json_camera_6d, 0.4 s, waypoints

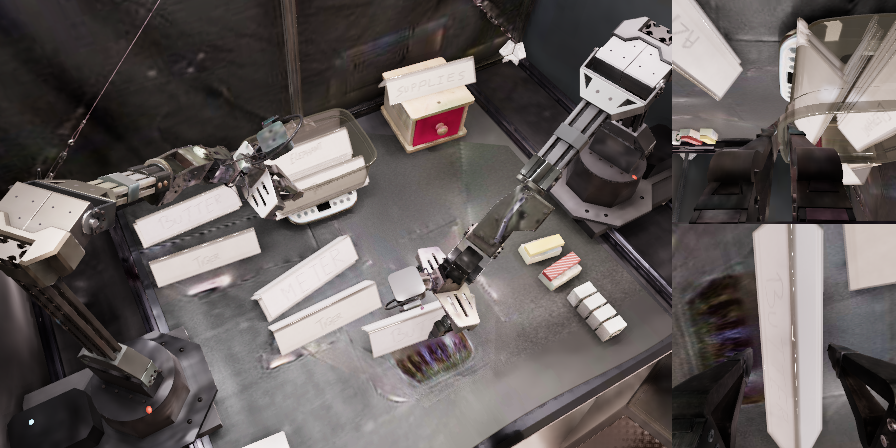R 153 163 975, -31 63 71, -35 -77 53, 63. L -72 -59 1022, 66 16 74, -40 -75 52, 3. Camera 928, 0 -57 -82
{"right": {"position": [0.153, 0.163, 0.975], "rotation": [-0.883, 0.085, -0.462, -0.353, -0.769, 0.533], "gripper": 0.063}, "left": {"position": [-0.072, -0.059, 1.022], "rotation": [-0.637, 0.640, 0.429, -0.401, -0.751, 0.525], "gripper": 0.003}}

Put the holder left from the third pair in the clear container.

{"right": {"position": [0.152, 0.174, 0.994], "rotation": [-0.886, 0.077, -0.458, -0.344, -0.770, 0.537], "gripper": 0.064}, "left": {"position": [-0.072, -0.059, 1.022], "rotation": [-0.637, 0.641, 0.428, -0.401, -0.750, 0.526], "gripper": 0.000}}
